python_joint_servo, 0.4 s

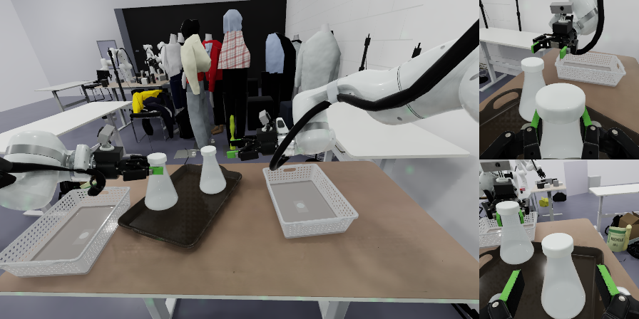R joints -10 39 37 -94 82 127 -127, 655 32 171, 6 99 -11, 100 -6 -1, 89. L joints -28 3 36 -136 -91 104 136, 541 241 169, 30 -93 -22, -94 -32 8, 49. Camera -15 -41 496, 88 5 -48, 3 -100 -5
right.servo_j([-0.172, 0.682, 0.646, -1.644, 1.427, 2.209, -2.214])
right.gripper.move(0.089)
left.servo_j([-0.497, 0.054, 0.636, -2.375, -1.595, 1.821, 2.375])
left.gripper.move(0.049)

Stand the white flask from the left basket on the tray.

left.servo_j([-0.457, 0.193, 0.641, -2.327, -1.657, 1.631, 2.509])
left.gripper.move(0.010)
